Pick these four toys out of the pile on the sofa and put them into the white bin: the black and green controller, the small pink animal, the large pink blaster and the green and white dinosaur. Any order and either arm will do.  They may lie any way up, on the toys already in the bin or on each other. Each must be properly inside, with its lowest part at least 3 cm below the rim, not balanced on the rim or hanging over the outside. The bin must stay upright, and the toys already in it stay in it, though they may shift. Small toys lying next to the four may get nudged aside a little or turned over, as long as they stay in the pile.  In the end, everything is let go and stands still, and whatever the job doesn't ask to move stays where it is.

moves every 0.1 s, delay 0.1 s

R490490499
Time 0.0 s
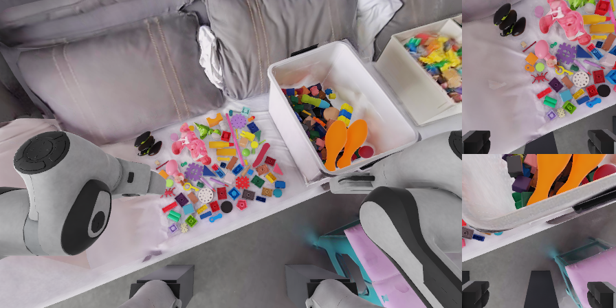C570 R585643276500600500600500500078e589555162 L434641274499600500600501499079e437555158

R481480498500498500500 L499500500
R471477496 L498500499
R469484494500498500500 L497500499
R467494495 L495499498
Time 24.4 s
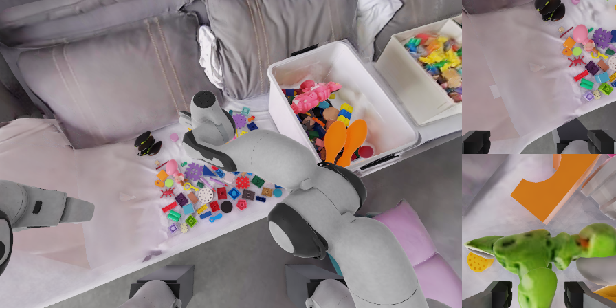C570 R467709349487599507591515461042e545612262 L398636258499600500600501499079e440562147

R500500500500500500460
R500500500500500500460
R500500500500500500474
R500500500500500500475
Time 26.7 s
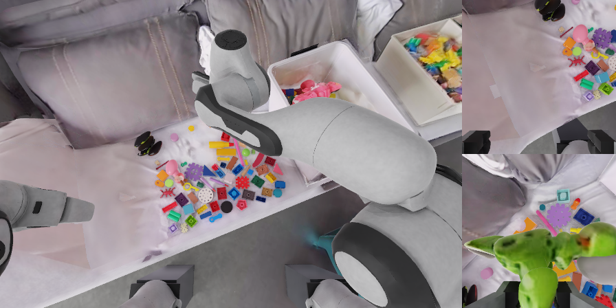C570 R494652349491599506592511463025e562574249 L398636258499600500600501499079e440562147

R534458499499499499490
R535465498
R534471498499499499490
R531480499
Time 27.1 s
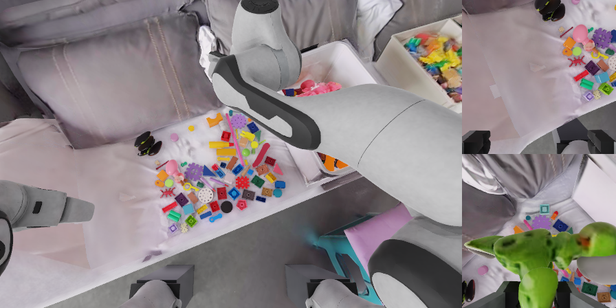C570 R507638350493600505593509464025e568567243 L398636258499600500600501499079e440562147

R529483499499499499490
R529486498
R530487499
R531489499499500500490
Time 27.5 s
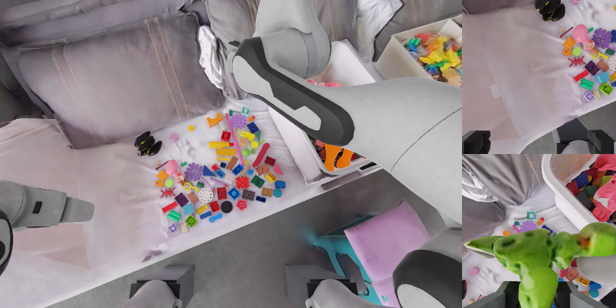C570 R520631350494600504593507465025e573564240 L398636258499600500600501499079e440562147

R531492499499499499490
R531495499
R532496499
R533499499499500500490
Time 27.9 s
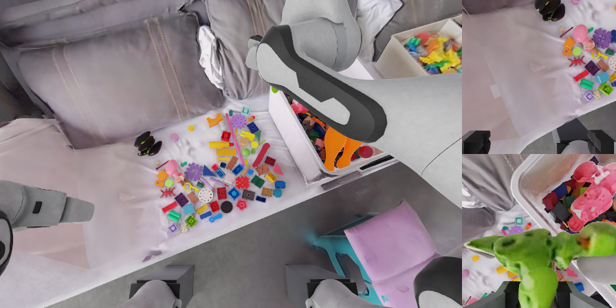C570 R533628350496600503594505465025e577561237 L398636258499600500600501499079e440562147

R533500499499499499490
R532502499
R532502499
R532502499
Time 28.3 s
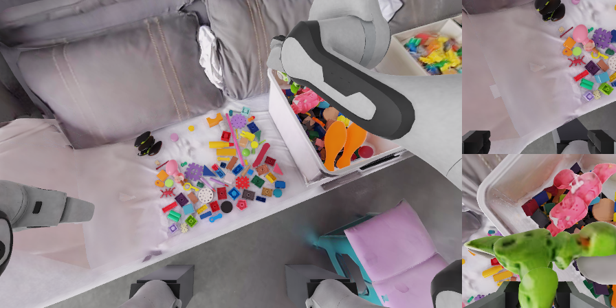C570 R550628351497600502594503466025e580559235 L398636258499600500600501499079e440562147

R532503499500500500490
R532503500500499499490
R532503500
R532503500
